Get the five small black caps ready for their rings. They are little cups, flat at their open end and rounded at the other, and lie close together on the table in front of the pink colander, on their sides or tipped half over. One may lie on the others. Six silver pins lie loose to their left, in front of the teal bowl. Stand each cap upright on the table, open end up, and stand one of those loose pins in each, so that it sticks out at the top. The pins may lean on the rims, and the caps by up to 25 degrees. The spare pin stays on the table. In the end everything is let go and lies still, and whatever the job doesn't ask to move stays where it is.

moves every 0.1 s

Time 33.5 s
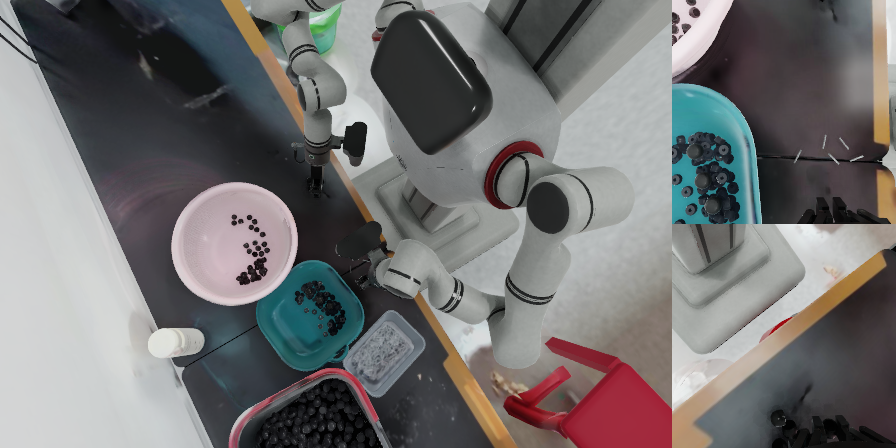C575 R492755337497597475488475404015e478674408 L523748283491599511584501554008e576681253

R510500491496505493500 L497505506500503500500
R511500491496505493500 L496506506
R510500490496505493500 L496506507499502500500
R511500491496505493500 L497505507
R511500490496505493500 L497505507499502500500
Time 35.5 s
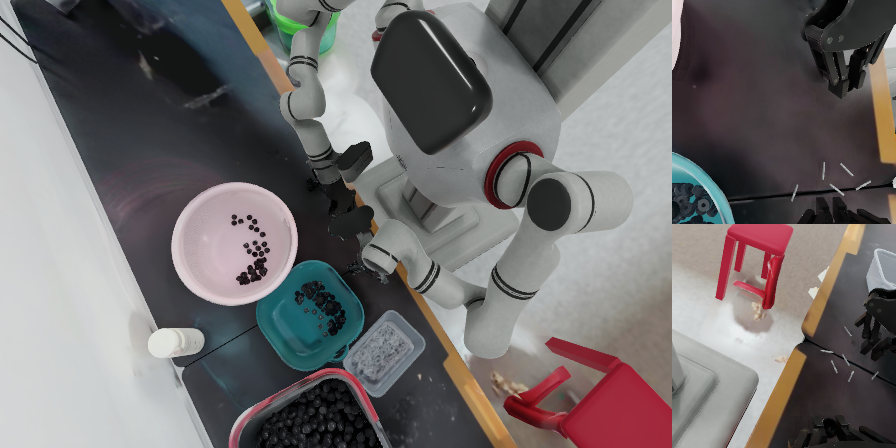C575 R513756318535579449444474422015e489681413 L519756291495600508591501542008e568682257

R505499494497505491500 L499502502499502499500
R505499495498505492500 L499502502
R504499495498504492500 L499501503499502499500
R504498495498504491500 L500501502499502499500
R503498495498505491500 L499501502500503500500
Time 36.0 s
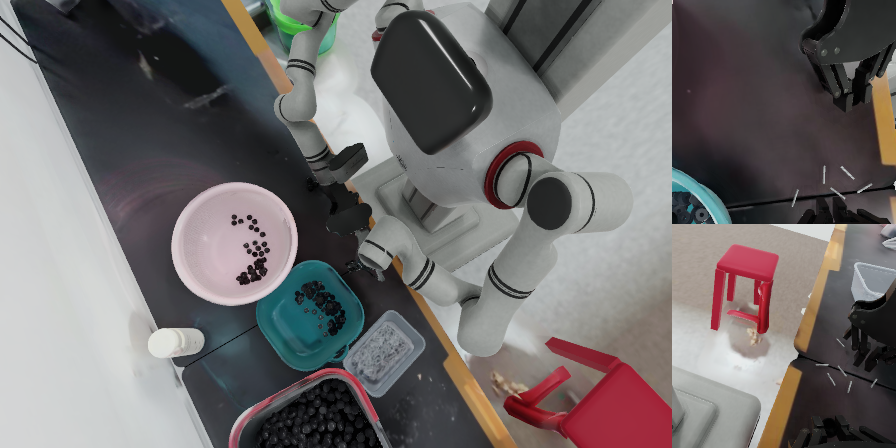C575 R515756317541572444436480426015e491682414 L519757291496600507591501540008e565682257

R503498495498504491500 L499502502
R503499496498504491500 L499502503499502500500
R503499496498504491500 L499502503e492496497
R504498496498503490500 L499501503499502499500e492495496
R504498495498503490500 L499501501
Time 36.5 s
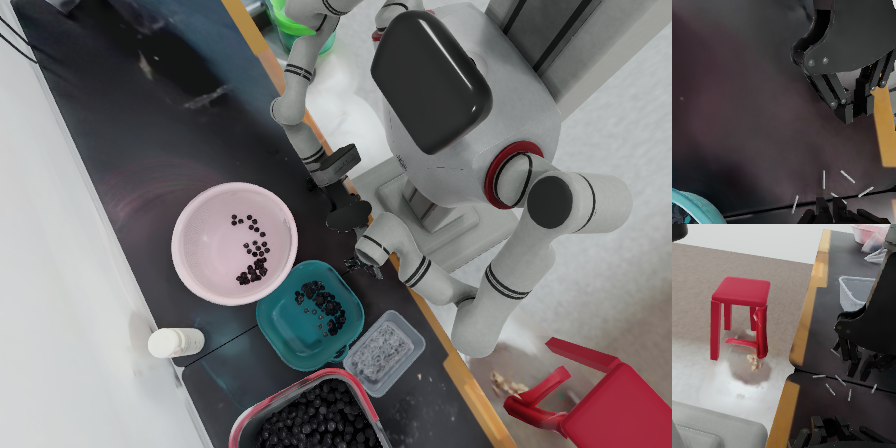C575 R517756315549562439428489431015e493684412 L519758292497600505593501537008e563681257

R504498495499503491500 L499502501500502500500
R504497495499503491500 L499502503500503499500
R503497495498503491500 L499502503
R503498496498503492500 L499501504500502500500
R504498496499502493500 L500502503
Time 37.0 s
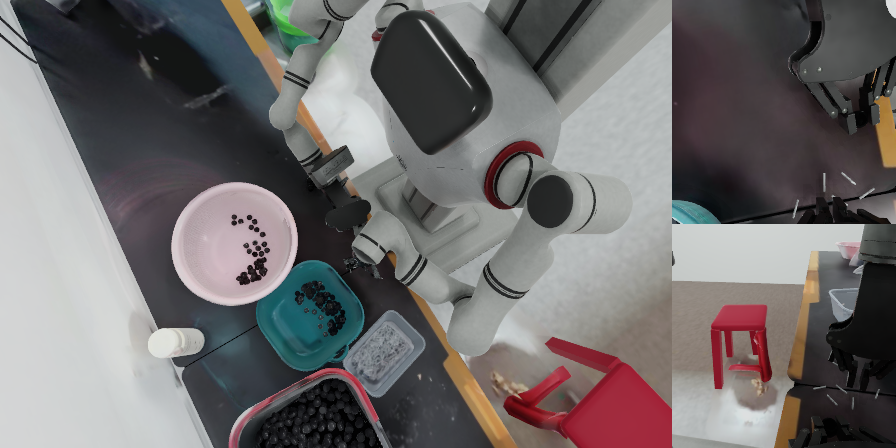C575 R519755313555553435424499435015e495686409 L518759293498600505594500534008e562681257

R502498497499501496500 L499501502
R500498497 Le495497498
R499499498 Le495497498
hold
hold
